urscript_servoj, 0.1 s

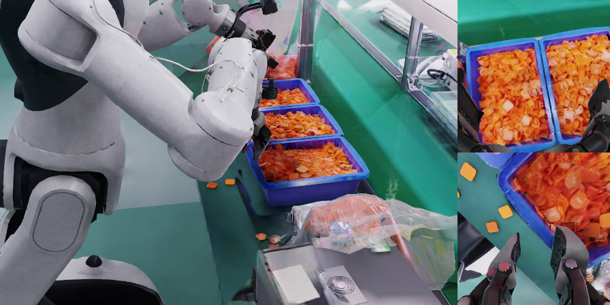R joints -25 -56 8 -111 -31 24 73, 344 -31 107, 18 24 -95, 79 -61 0, 36. L joints 89 -83 -94 -126 79 -6 -63, 460 262 214, 81 -7 -58, -11 -99 -3, 121. Camera 107 -1176 787, 14 85 -51, 99 -16 0
servoj([-0.4404, -0.9687, 0.1316, -1.9373, -0.5399, 0.4120, 1.2710]) # right
rq_move(179) # right
servoj([1.5559, -1.4548, -1.6445, -2.2022, 1.3807, -0.1016, -1.1007]) # left
rq_move(0) # left

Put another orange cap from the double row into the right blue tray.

servoj([-0.4650, -0.9642, 0.0889, -2.0109, -0.5792, 0.4474, 1.2701]) # right
rq_move(178) # right
